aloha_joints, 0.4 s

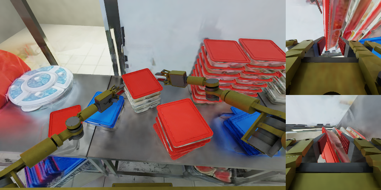R joints -47 83 -146 36 -51 24 -7, 763 -112 190, 59 70 -40, -26 -31 -91, 36. L joints -98 -81 131 -78 74 4 2, 658 126 183, 81 -55 -21, -18 11 -98, 35. Torso joints 359. Base. Head 0 49. Camera 64 0 810, 65 -1 -76, -1 -100 0
[-1.706, -1.407, 2.288, -1.364, 1.299, 0.064, 0.032, 0.42, -0.819, 1.441, -2.550, 0.620, -0.894, 0.414, -0.120, 0.43, 0.359, 0.000, 0.000, 0.000, -0.001, 0.859]

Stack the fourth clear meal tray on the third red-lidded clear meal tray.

[-1.715, -1.424, 2.288, -1.348, 1.302, 0.064, 0.035, 0.43, -0.821, 1.441, -2.561, 0.635, -0.898, 0.401, -0.106, 0.43, 0.359, 0.000, 0.000, 0.000, 0.000, 0.858]
